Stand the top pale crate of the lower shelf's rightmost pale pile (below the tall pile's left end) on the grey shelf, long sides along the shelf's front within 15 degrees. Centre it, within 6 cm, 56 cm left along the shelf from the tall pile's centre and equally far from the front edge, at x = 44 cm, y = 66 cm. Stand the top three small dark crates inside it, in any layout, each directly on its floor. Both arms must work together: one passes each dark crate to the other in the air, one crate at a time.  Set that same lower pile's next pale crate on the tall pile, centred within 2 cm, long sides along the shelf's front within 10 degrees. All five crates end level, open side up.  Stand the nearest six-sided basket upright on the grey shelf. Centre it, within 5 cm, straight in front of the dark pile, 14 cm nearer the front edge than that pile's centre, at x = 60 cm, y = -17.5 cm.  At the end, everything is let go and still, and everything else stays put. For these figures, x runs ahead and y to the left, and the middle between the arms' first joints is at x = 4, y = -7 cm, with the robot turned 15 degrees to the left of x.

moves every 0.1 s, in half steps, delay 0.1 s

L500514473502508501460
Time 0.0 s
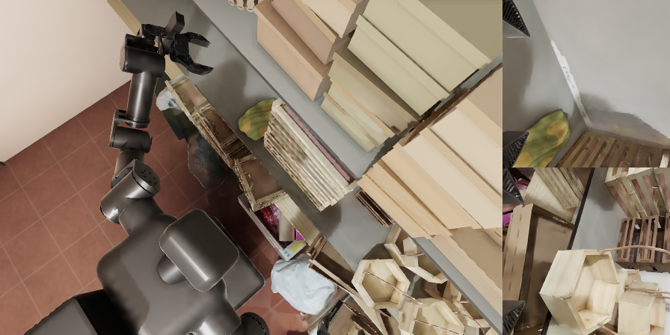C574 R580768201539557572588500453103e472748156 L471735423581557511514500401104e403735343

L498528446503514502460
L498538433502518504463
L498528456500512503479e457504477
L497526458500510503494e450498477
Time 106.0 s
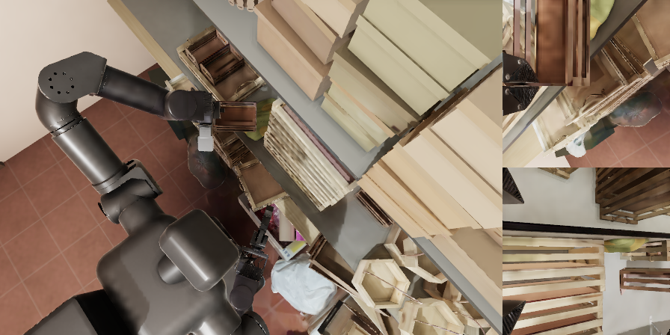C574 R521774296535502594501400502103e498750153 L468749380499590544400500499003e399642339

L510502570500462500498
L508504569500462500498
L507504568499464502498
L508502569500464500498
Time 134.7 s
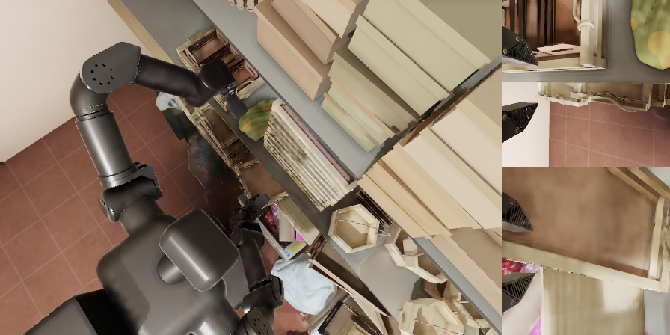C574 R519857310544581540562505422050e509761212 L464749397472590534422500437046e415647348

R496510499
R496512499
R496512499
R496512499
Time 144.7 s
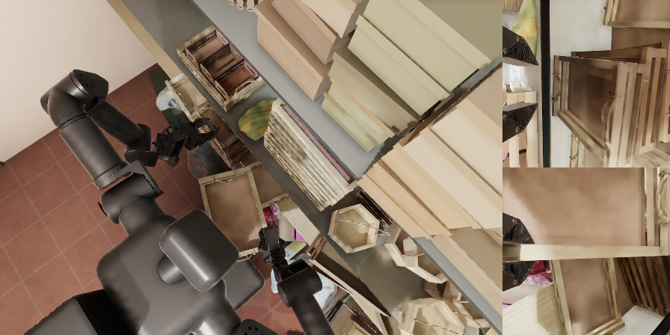C574 R516809273485581557597500526016e555718167 L465778374558558558432495573046e382671347

L499552399496530492500e475560496
L497548390496532492500e479556494
L497544388493530492500e484552495
L496536389492528494500e486546495
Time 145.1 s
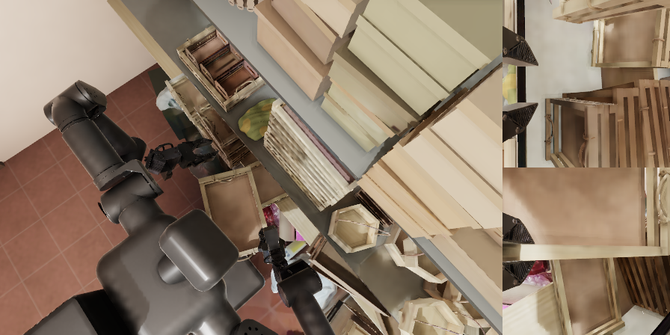C574 R516809273485581557597500526016e555718167 L466787353573554541451500587046e378682346

L495528394494526495500e488540493
L493522407495524494500e490536493
L495518421495520494500e494530495
L495512444497514498500e497522498
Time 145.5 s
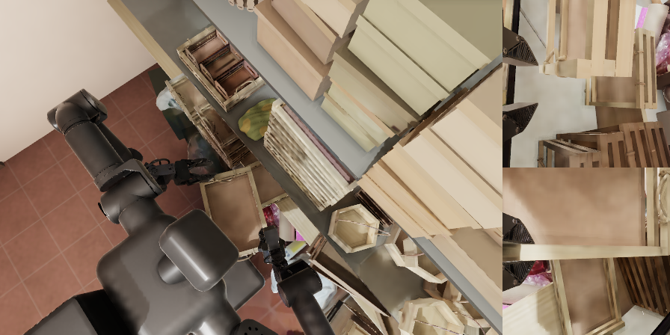C574 R516809273485581557597500526016e555718167 L465792332582552524468505595046e376690345

L496508465498508499500e498512499
L496506485e498506499
L498504496
hold
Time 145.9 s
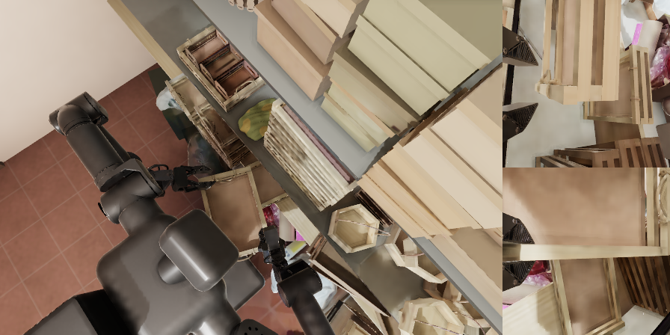C574 R516809273485581557597500526016e555718167 L464793326584551519473507596046e375692345

hold
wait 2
L503522502500500500496
L506538505
L509540504
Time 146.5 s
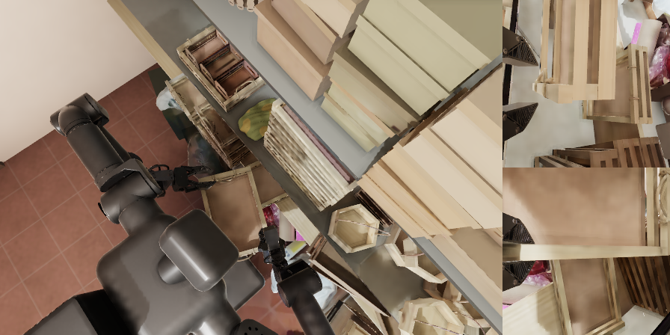C574 R516809273485581557597500526016e555718167 L464796326584551519473507596045e375694345

L509522504
L508518503
L506518505
L506518505
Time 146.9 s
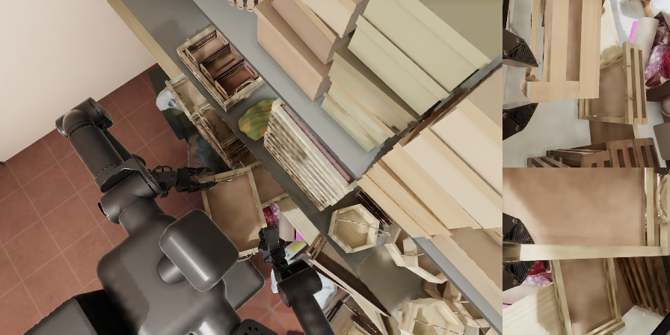C574 R516809273485581557597500526016e555718167 L466801327584551519473507596043e375700344

L505516504
L505514504
L505512504
L505512504
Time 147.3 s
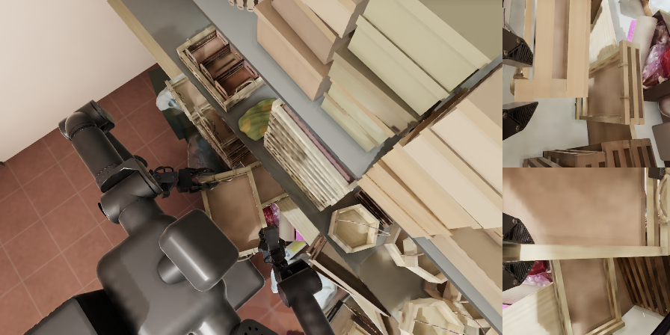C574 R516809273485581557597500526016e555718167 L466804327584551519473507596043e376703344

L505512504
L503508502
L503504502
hold
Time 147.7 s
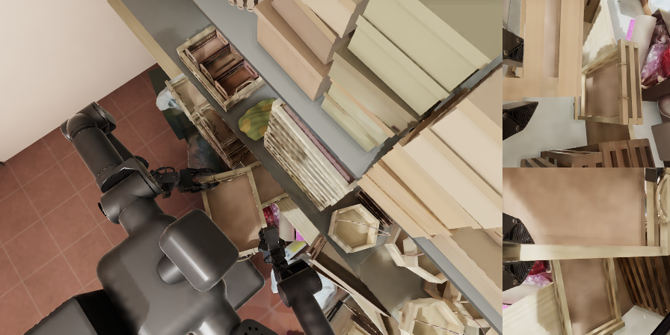C574 R516809273485581557597500526016e555718167 L467806327584551519473507596043e376704344

hold
hold
hold
L502500501499500502460
L500500500499500502460
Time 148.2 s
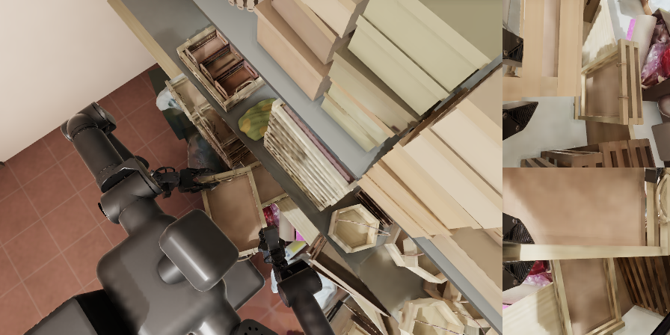C574 R516809273485581557597500526016e555718167 L467806327583552519473507596038e376705344

L502496501500500500468
L501498498498500499485
L501498498498500499485
L501498498498500499485
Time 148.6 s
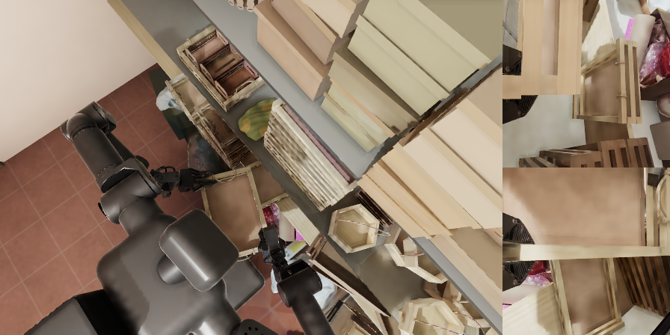C574 R516808273485581557597500526016e555718167 L467806328583552520473507596016e376704344

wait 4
R501502498500500500514
R501502498500500500508
R501502498500502500506
R502504497
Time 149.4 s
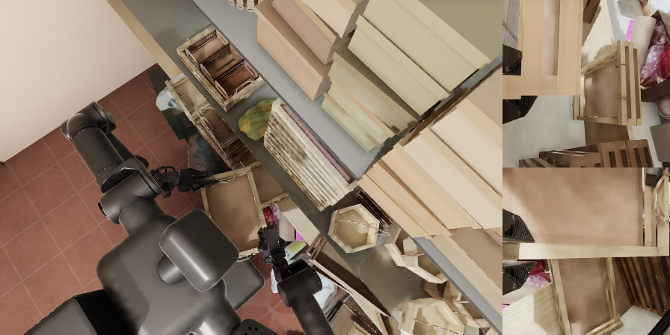C574 R516808274485581557597500526023e555718167 L467806328583552519473508596017e376704344

hold
hold
R501502498498500499523
R500502500498500499523
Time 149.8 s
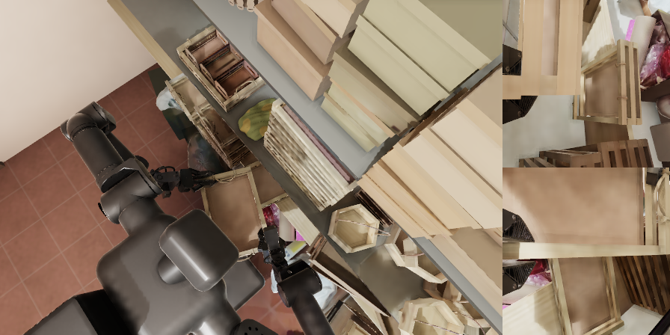C574 R516809273485581557597500525025e555718167 L467806328583552519473508596017e376704344

R500500500500500500518
R499498502500500500507
hold
hold
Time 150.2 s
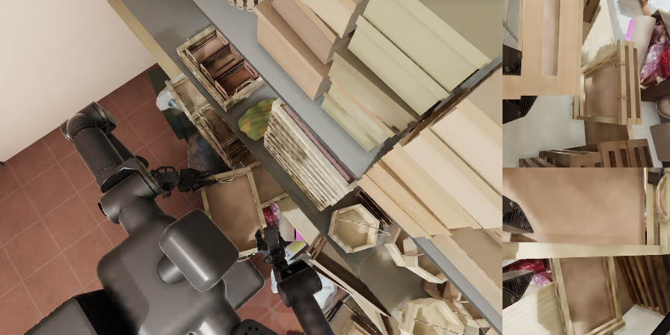C574 R516809273485581557597500525046e555718167 L467806328583552519473507596017e376704344

hold
hold
R503456490
R506414479
R526404465
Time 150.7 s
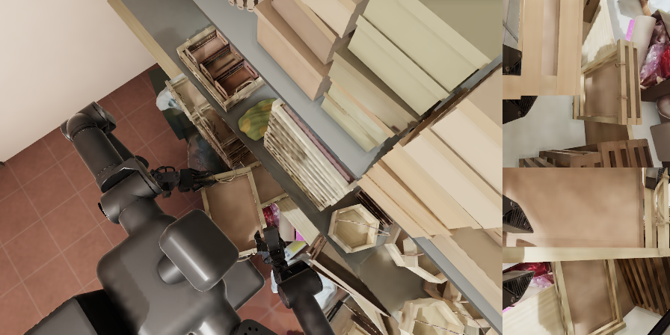C574 R516804271484582556597501525046e555715165 L467806328583552519473507596017e376704344

R537418448
R547430431
R550432427
R553434427
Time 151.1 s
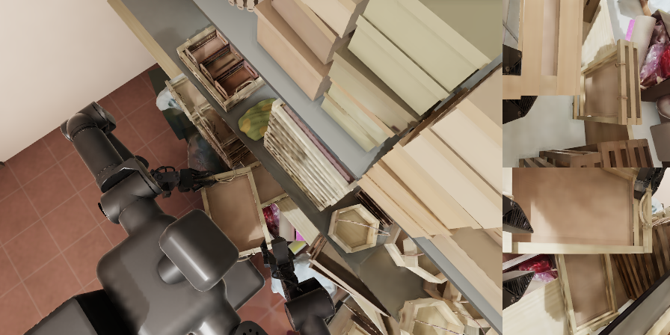C574 R522787260484581556597501526046e550700150 L467806328583552519473507596017e376704344

R551434426
R534460455
R516488485
hold
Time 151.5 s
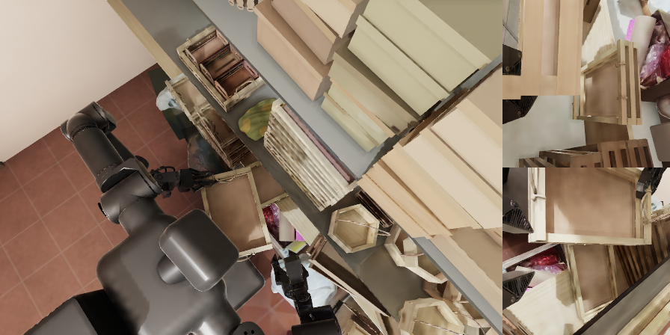C574 R530778249486581556597500525046e538686137 L467806328583552519473507596017e376703344

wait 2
L480470533
L460440563502498501490
L445428586505496504490
L443432582505498504490
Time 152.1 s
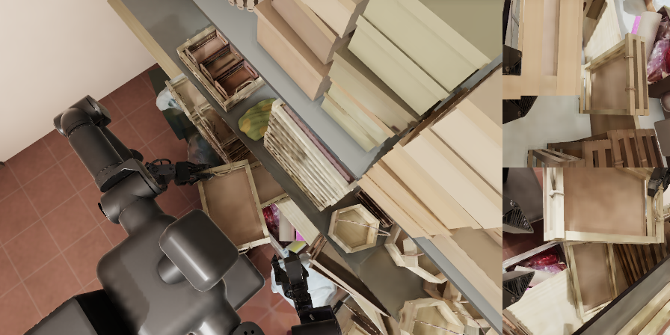C574 R530777249486581557597500525046e538686137 L463798335584551520473508596017e376694345

L443430582
L441430581502498504490
L443430582504498505490
L444430581505498504490
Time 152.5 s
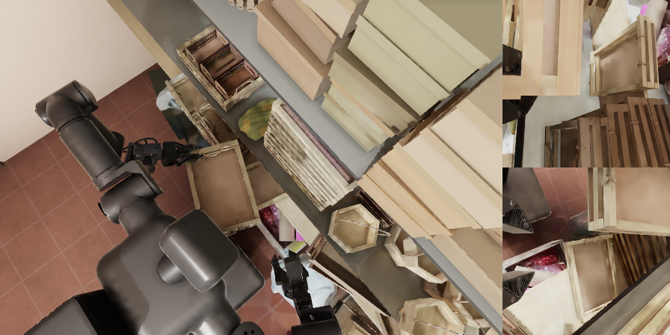C574 R530777249486581557597500525046e538686137 L453784351583551521472507596017e377675344

L452426577505498504490
L457424573504498505490
L468418566
L477414560503498502490
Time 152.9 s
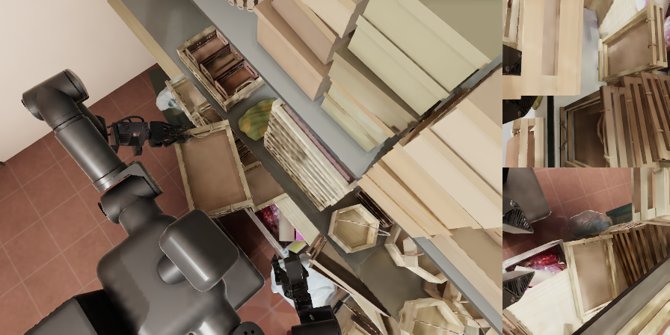C574 R530777249486581557597500525046e538686137 L445768365582552523470506595017e382658341

L487412553
L495408546
L506404542505500504490
L513402540505500504490
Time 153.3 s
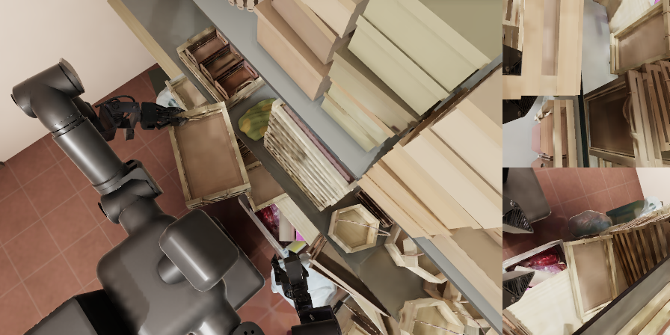C574 R530777249486581557597500525046e538686137 L443751375582552524469505595017e389643335

L523396532
L530392527
L537388520504502501490
L542384517
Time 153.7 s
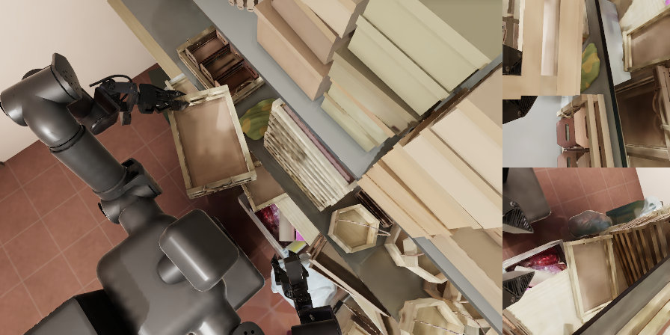C574 R530777249486581557597500525046e538686137 L448731380582553523469505595017e397628322

L546382515
L548382516504502501490
L545384517504504501490
L544382518506502502490e505480424
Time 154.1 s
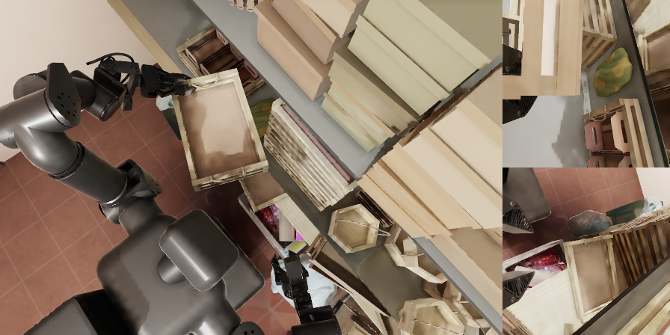C574 R530777249486581557597500525046e538686137 L458710382582553522471506595017e404619306

L547384518507500500490e495488431
L554380515507500498490
L558412506504496498490
L563442500504494501490e494498465
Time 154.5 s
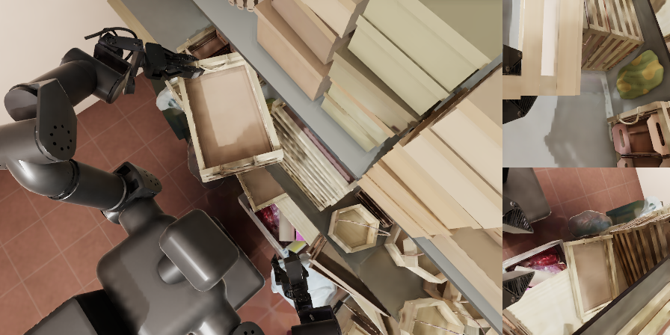C574 R530777249486581557597500525046e538686137 L468690384582553523471504596017e406616294

L552464494502494501490e474504475
L560466490504494495490
L566478489502488497490
L570492480500488500490e495500484
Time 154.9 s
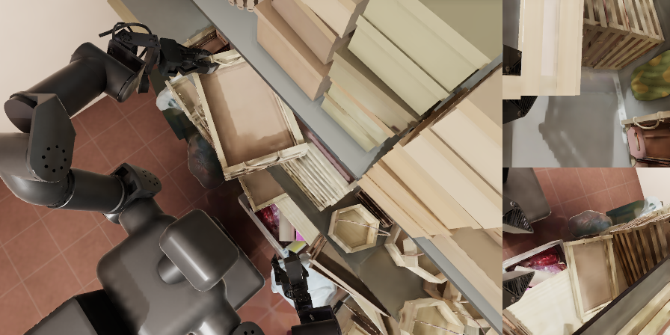C574 R530777249486581557597500525046e538686137 L480684382580553528465504594017e406616289

L544494488502494501490e470506500
L549486485501496496490
L560488487501488496490
L573494480501488498490e498500506
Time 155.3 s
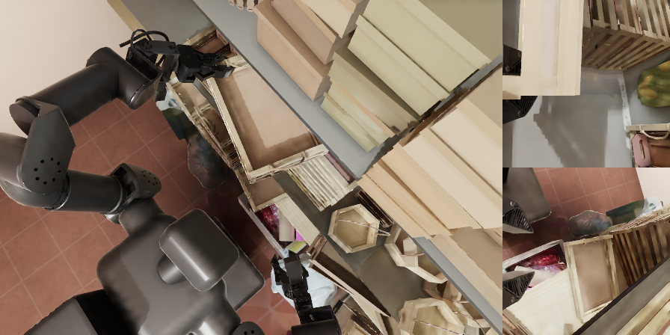C574 R530777249486581557597500525046e538686137 L491684379578553533459503591017e405616288

L547500488502494501490e474506521
L552490484500496497490
L562488487500488497490
L574492481501488498490e509500524
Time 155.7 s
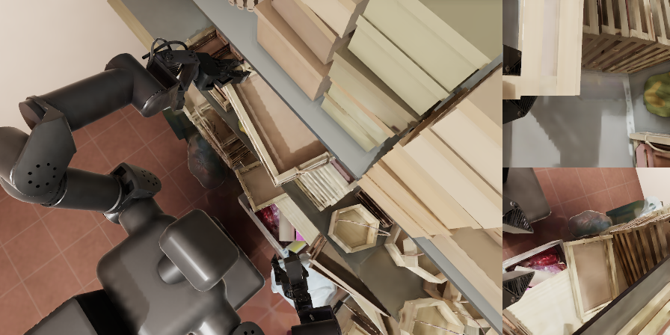C574 R530777249486581557597500525046e538686137 L502684376576553538453503588017e405616290

L550496487502494501490e483506540
L554492485498496496490
L565488487501490496490
L570492483501490498490e524500535
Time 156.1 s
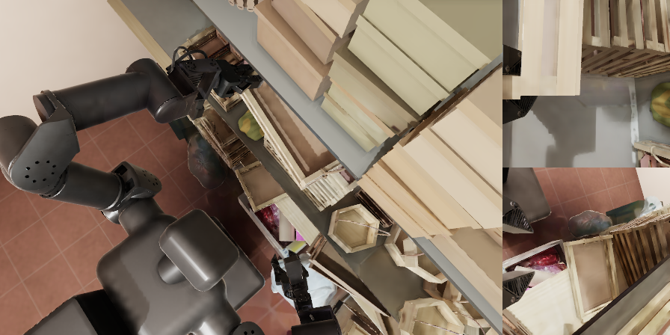C574 R530777249486581557597500525046e538686137 L513685373573553543447503585017e406616294

L551496489500492500490e502506547
L546494489498494496490
L544492491500494497490
L540492493e510506537
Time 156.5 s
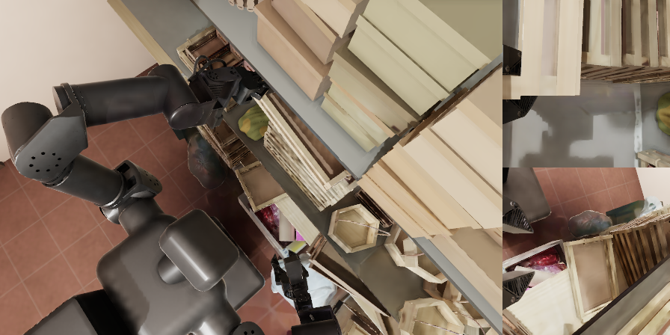C574 R530777249486581557597500525046e538686137 L523685370570554548442503582017e409616300

L532492497501496498490e497512548
L528492496496496495490
L525490496
L519488502500496497490
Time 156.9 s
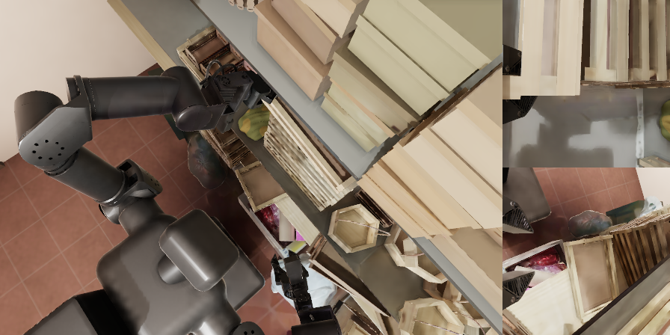C574 R530777249486581557597500525046e538686137 L528686368569554549441503580017e411617306

L516490502e500508527
L516490502e496510532
L518492499498498496490
L517490500
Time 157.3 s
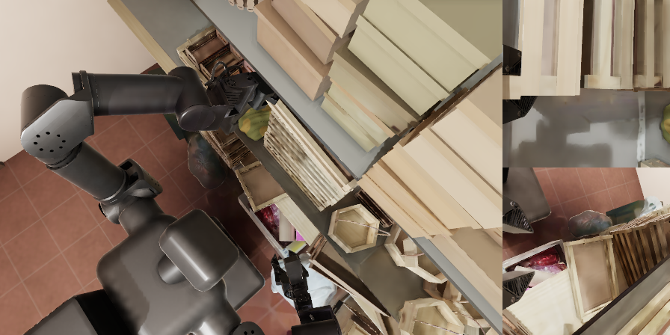C574 R530777249486581557597500525046e538686137 L531686367568554550439503579017e412618309

L510488503
L506488505e498506513
L504490505e495506514
L505490504
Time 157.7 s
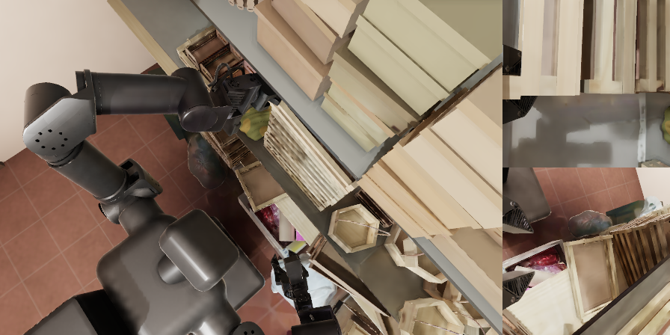C574 R530777249486581557597500525046e538686137 L532686367568553551439502579017e413619311

L504490505
L504490505
L502494504
L500496503
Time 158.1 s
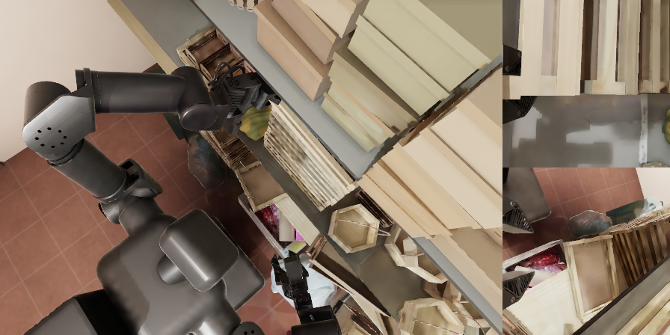C574 R530777249486581557597500525046e538686137 L533685367568553551439503579017e412619311

hold
hold
hold
hold
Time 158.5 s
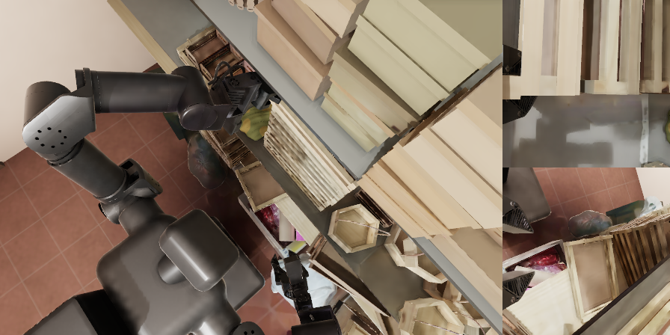C574 R530777249486581557597500525046e538686137 L533684368568553551439503579017e413619311

L503504502
L505508504
L505510506
L504506505
L504508505
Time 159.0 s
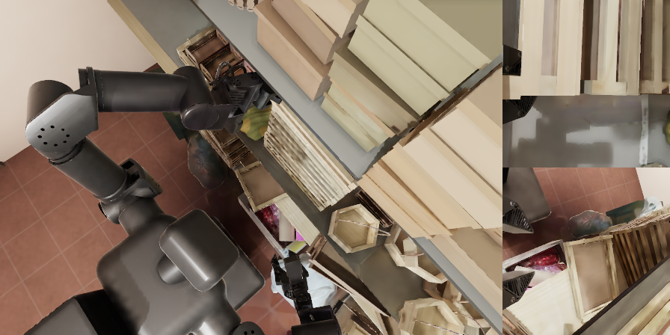C574 R530777249486581557597500525046e538686137 L533686368568553551439503579017e413619312

L505508506e504506518
L505510506e504508521
L506506502
L504506501
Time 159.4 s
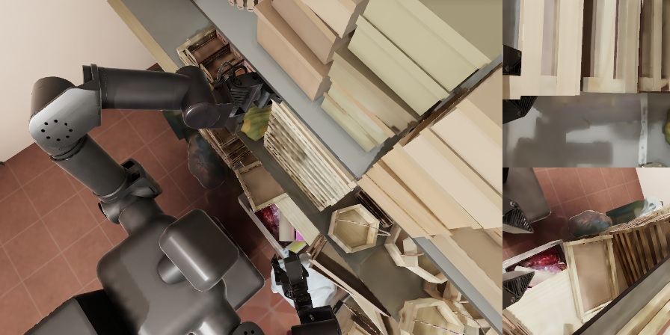C574 R530777249486581557597500525046e538686137 L534687369568553551438503579017e414620315

L503508500
L501510498
L498514499
L498514499
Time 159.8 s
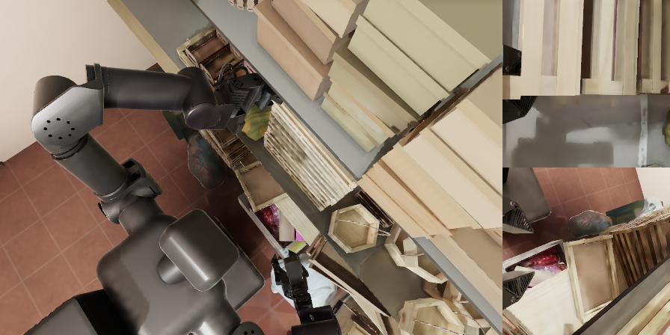C574 R530777249486581557597500525046e538686137 L535688369568553551439504579017e415620315

L497514500
L499512502
L499514502
L498512499
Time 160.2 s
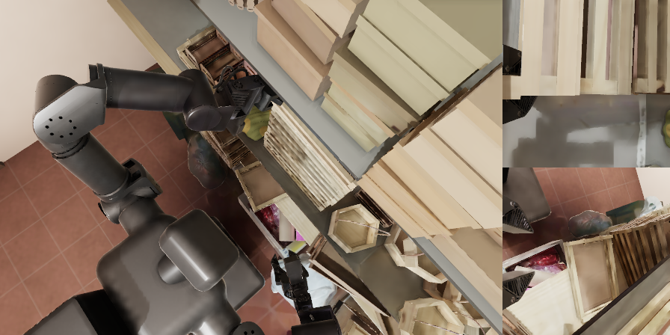C574 R530777249486581557597500525046e538686137 L535690369568552551439504579017e415620316

L497512498
L500500500500500500490
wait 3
L500502500500500500531
L500502500500500500531
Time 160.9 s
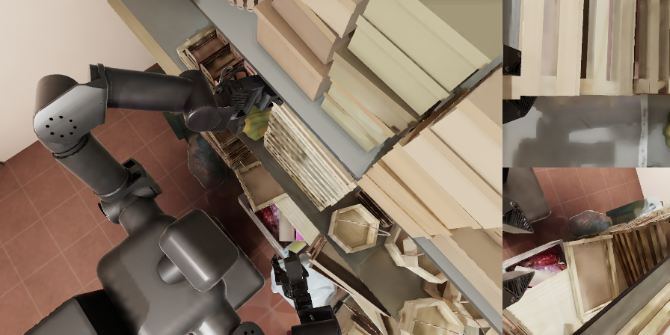C574 R530777249486581557597500525046e538686137 L535690370569551551438504579018e415621316

L498504499499500502527
L497506498500500503511
L498504499
L498504499
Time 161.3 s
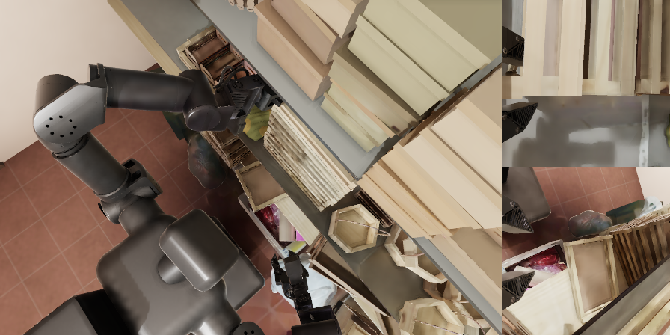C574 R530777249486581557597500525046e538686137 L535690370569551551438504579046e415621316

hold
hold
L474482478
L447460457
L436440449
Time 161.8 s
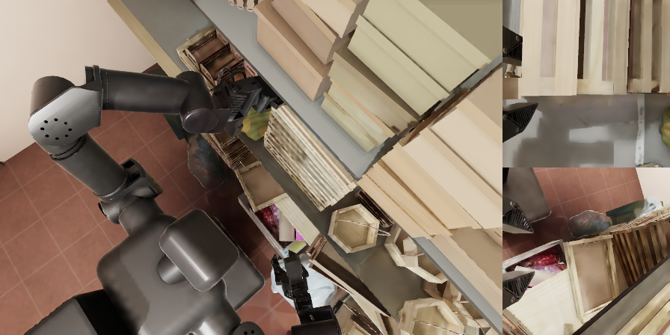C574 R530777249486581557597500525046e538686137 L532689367568553551438503579046e411620314

L435436451
L435436451
L435436451
L435436451e415530461
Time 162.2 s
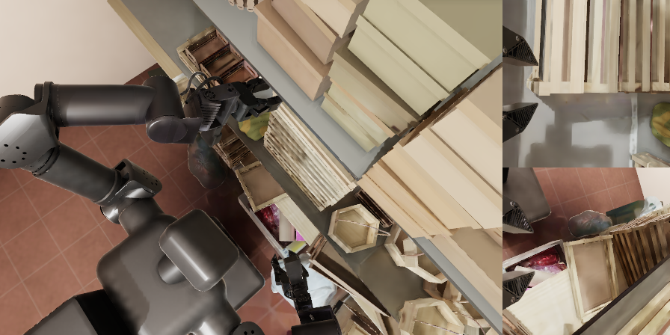C574 R530777249486581557597500525046e538686137 L519679356568553551438503579046e395621305

L436436449e419534464
L464456468
L490476490
L498496499
